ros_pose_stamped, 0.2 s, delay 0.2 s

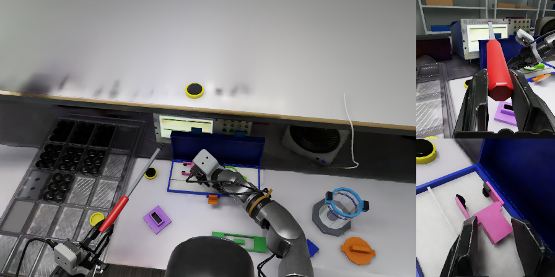R 412 79 33, 51 63 -58, 83 -54 13, 31. L 176 259 151, 92 -39 10, -39 -92 2, 18. Camera -23 10 820, 57 5 -82, 10 -99 1
right_pose: {position: {x: 0.4123, y: 0.0788, z: 0.0329}, orientation: {x: -0.769, y: -0.448, z: -0.426, w: 0.165}}
right_gripper: {position: 0.0307}
left_pose: {position: {x: 0.1756, y: 0.2591, z: 0.1511}, orientation: {x: 0.658, y: -0.128, z: 0.726, w: 0.154}}
left_gripper: {position: 0.0179}

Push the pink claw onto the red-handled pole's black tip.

right_pose: {position: {x: 0.4019, y: 0.0831, z: 0.0184}, orientation: {x: -0.777, y: -0.454, z: -0.403, w: 0.167}}
right_gripper: {position: 0.0299}
left_pose: {position: {x: 0.1755, y: 0.2589, z: 0.1513}, orientation: {x: 0.658, y: -0.128, z: 0.726, w: 0.154}}
left_gripper: {position: 0.0000}
